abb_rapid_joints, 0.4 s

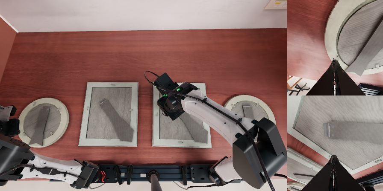R joints 35 99 65 -51 -1 88, 260 -60 63, 6 8 -100, -78 -61 -9, 0. L joints 64 115 84 -57 0 52, 170 598 59, 2 6 -100, 21 -98 -5, 0. Camera 64 34 795, 34 1 -94, 0 -100 -2
T_ROB_R: MoveAbsJ [35.1,98.7,65.1,-50.8,-0.8,87.6], vmax, fine, tool0;
T_ROB_R: g_MoveTo 0.0;
T_ROB_L: MoveAbsJ [63.6,114.8,84.3,-56.8,-0.4,52.0], vmax, fine, tool0;
T_ROB_L: g_MoveTo 0.0;

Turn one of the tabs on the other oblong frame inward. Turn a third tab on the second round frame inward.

T_ROB_R: MoveAbsJ [39.4,103.2,70.1,-51.8,0.8,85.3], vmax, fine, tool0;
